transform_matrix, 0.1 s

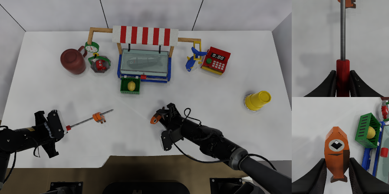R 276 -58 77, 49 58 -65, 67 23 71, 28. L 222 283 117, 28 -24 -93, -91 -37 -18, 16. Camera 127 2 757, 31 -1 -95, -2 -100 0
right matrix: -0.556 0.672 0.490 0.276 0.784 0.228 0.577 -0.058 0.276 0.705 -0.653 0.077; gripper: 0.028
left matrix: 0.299 -0.913 0.279 0.222 -0.897 -0.368 -0.245 0.283 0.326 -0.177 -0.929 0.117; gripper: 0.016

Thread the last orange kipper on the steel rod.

right matrix: -0.637 0.669 0.384 0.270 0.639 0.179 0.748 -0.030 0.432 0.722 -0.541 0.097; gripper: 0.021
left matrix: 0.297 -0.913 0.279 0.222 -0.898 -0.367 -0.244 0.283 0.326 -0.178 -0.929 0.117; gripper: 0.000
